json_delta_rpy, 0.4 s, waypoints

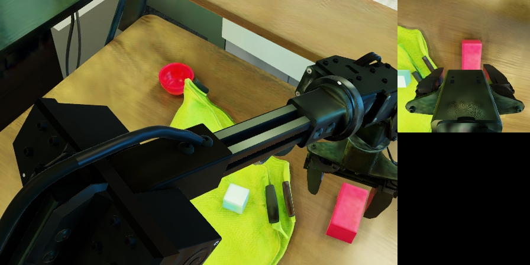R 423 -111 67, 2 -1 -100, 25 -97 2, 51. Camera 99 -166 555, 47 37 -80, 61 -79 0

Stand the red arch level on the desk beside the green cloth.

{"arm": {"position": {"x": 1.7, "y": -10.6, "z": -7.7}, "rotation": {"roll": 1.0, "pitch": 1.2, "yaw": -1.0}}}
